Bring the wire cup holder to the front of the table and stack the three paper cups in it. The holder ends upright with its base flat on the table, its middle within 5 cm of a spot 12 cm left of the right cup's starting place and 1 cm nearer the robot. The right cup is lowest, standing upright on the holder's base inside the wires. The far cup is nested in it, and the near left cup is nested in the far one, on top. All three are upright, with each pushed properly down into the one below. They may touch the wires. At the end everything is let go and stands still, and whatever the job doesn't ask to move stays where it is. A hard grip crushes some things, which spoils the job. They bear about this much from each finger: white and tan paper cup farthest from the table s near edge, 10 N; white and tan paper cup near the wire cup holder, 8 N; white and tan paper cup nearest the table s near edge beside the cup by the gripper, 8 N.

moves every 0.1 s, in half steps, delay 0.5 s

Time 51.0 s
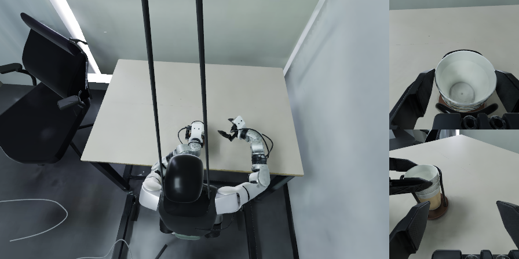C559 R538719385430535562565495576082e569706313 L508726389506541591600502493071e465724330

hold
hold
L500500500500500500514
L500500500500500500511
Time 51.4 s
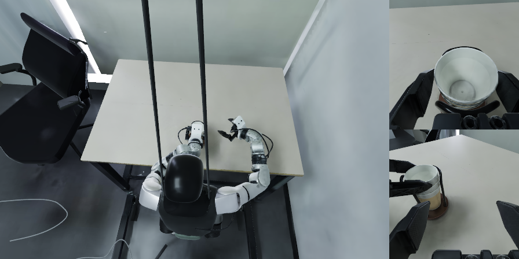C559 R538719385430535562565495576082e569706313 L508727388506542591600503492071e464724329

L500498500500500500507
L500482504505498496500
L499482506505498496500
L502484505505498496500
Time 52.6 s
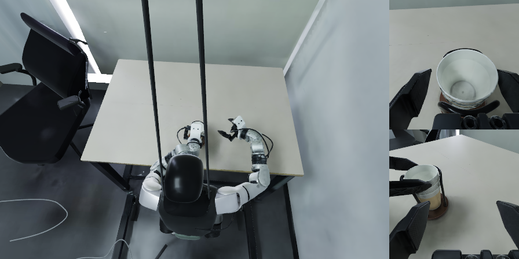C559 R538719385430535562565495576082e569706313 L508724388511540591599502488081e461723330

L463450479499536497500
L469454482499532497500
L483472490499520497500
L491486495499508497500
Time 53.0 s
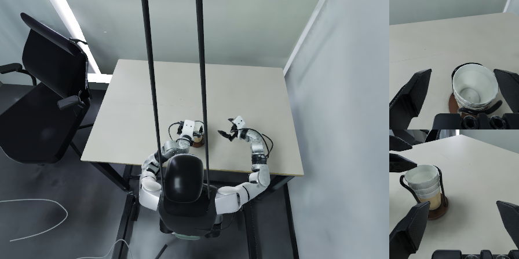C559 R538719385430535562565495576082e569706313 L501714386528536589595502469081e451719331

L501496498
L497498501
L496500503
L496500503
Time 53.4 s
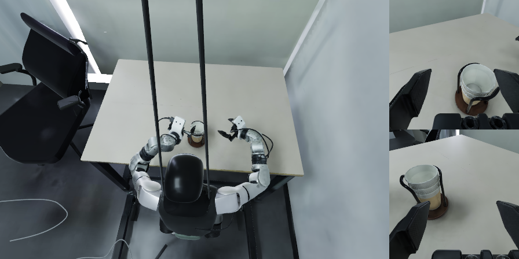C559 R538719385430535562565495576082e569706313 L495706384544535582588502452081e442714331

L496500503
hold
hold
hold
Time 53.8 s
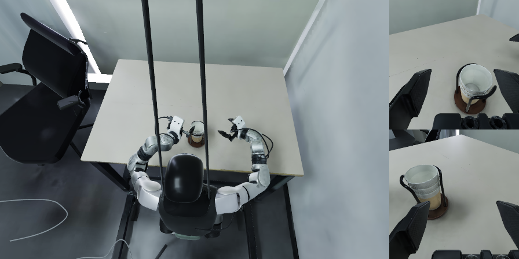C559 R538719385430535562565495576082e569706313 L496706383546535582587501451081e441713331

hold
hold
hold
hold
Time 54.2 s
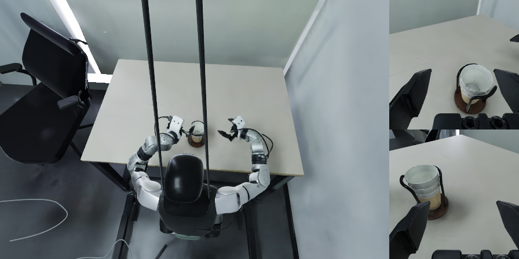C559 R538719385430535562565495576082e569706313 L496706383546535582587501451081e440713331

hold
hold
hold
hold
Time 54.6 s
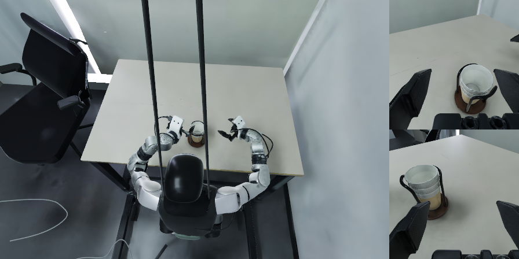C559 R538719385430535562565495576082e569706313 L496706383546535582587501451081e440713331

hold
hold
hold
hold
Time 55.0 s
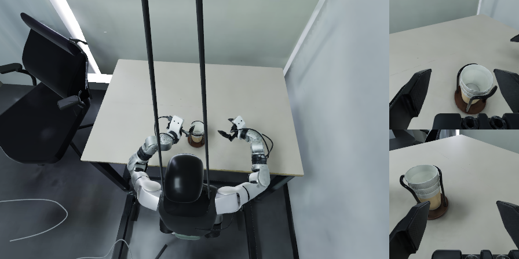C559 R538719385430535562565495576082e569706313 L496706383546535582587501451081e440713331

done
